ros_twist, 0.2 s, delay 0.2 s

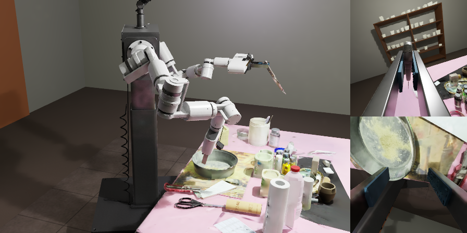R 283 -434 128, -13 39 -91, -43 -85 -30, 60. L 633 -65 454, 86 -51 4, -48 -83 -28, 9. Base. Camera 34 -2029 905, 6 94 -34, 100 -7 0

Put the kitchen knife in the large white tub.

right_twist: {linear: {x: -0.118, y: -0.169, z: 0.012}, angular: {x: -0.45, y: 0.18, z: 0.12}}
right_gripper: {position: 0.060}
left_twist: {linear: {x: 0.000, y: 0.000, z: 0.000}, angular: {x: 0.00, y: 0.00, z: 0.00}}
left_gripper: {position: 0.000}
cmd_vel: {linear: {x: 0.000, y: 0.000}, angular: {z: -0.01}}
